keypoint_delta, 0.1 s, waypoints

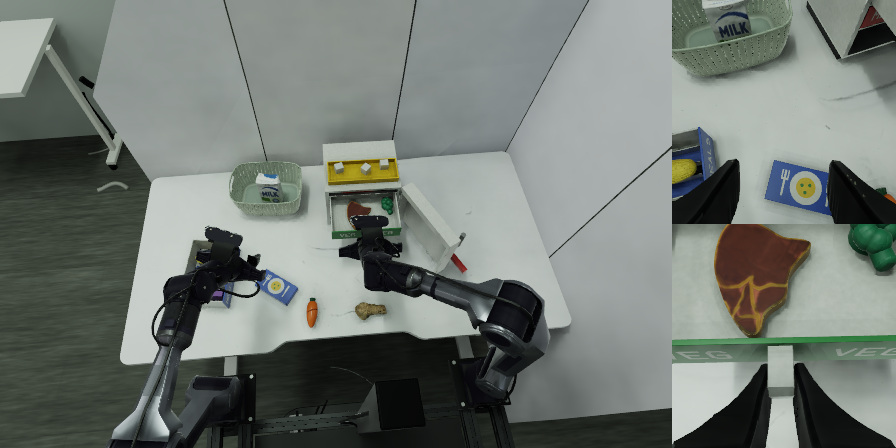R 62 883 435, -4 74 67, 100 0 6, 12. L -223 809 363, 22 75 63, 94 0 -33, 49. Camera 1038, -2 88 48, 100 2 0

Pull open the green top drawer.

R500501484513500500490500499 L500500500505499499496499502
